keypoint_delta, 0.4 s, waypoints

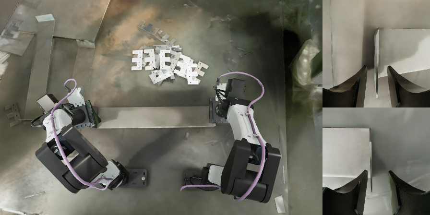R 238 865 233, -3 97 26, 100 2 2, 35. L -272 867 229, 27 86 44, 94 -34 9, 35. Camera 890, 1 95 31, 100 -1 0

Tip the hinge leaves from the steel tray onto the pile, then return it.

R501443495470493510507501512 L481444489517493504481505503
